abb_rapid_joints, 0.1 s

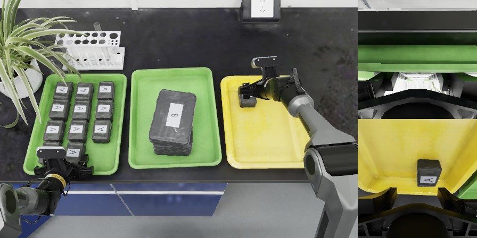R joints 7 122 -88 -2 29 2, 528 -237 83, 55 5 -84, -10 99 -1, 81. L joints 17 98 -13 20 -38 -5, 302 339 31, 76 0 -66, -1 100 -1, 62. Camera -25 6 896, 48 1 -88, 2 -100 -1
T_ROB_R: MoveAbsJ [7.5,122.4,-88.4,-1.5,29.1,2.2], vmax, fine, tool0;
T_ROB_R: g_MoveTo 80.7;
T_ROB_L: MoveAbsJ [16.6,98.0,-13.1,20.0,-38.4,-5.1], vmax, fine, tool0;
T_ROB_L: g_MoveTo 62.3;

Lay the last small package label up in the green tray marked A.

T_ROB_R: MoveAbsJ [11.3,122.0,-83.1,-5.6,23.1,9.3], vmax, fine, tool0;
T_ROB_R: g_MoveTo 81.2;
T_ROB_L: MoveAbsJ [16.6,98.0,-13.1,20.1,-38.4,-5.1], vmax, fine, tool0;
T_ROB_L: g_MoveTo 67.9;
